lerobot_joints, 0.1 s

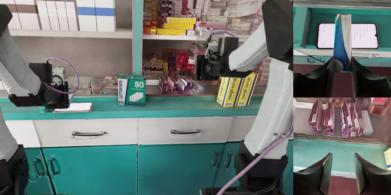R joints -6 92 51 24 -13 -4, 473 -286 155, 95 12 -28, 12 -99 -1, 40. L joints 5 93 31 37 2 1, 408 295 52, 91 3 -42, 4 -100 0, 29. Camera -250 8 406, 89 -8 -44, -7 -100 3
{"right_j1.pos": -6.1, "right_j2.pos": 91.9, "right_j3.pos": 50.5, "right_j4.pos": 24.5, "right_j5.pos": -12.9, "right_j6.pos": -3.5, "right_grip.pos": 46, "left_j1.pos": 4.5, "left_j2.pos": 93.1, "left_j3.pos": 31.0, "left_j4.pos": 37.4, "left_j5.pos": 2.2, "left_j6.pos": 0.7, "left_grip.pos": 33}

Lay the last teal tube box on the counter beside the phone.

{"right_j1.pos": -6.1, "right_j2.pos": 91.9, "right_j3.pos": 50.5, "right_j4.pos": 24.5, "right_j5.pos": -12.9, "right_j6.pos": -3.5, "right_grip.pos": 46, "left_j1.pos": 12.6, "left_j2.pos": 96.4, "left_j3.pos": 34.6, "left_j4.pos": 39.5, "left_j5.pos": 12.8, "left_j6.pos": 5.3, "left_grip.pos": 25}
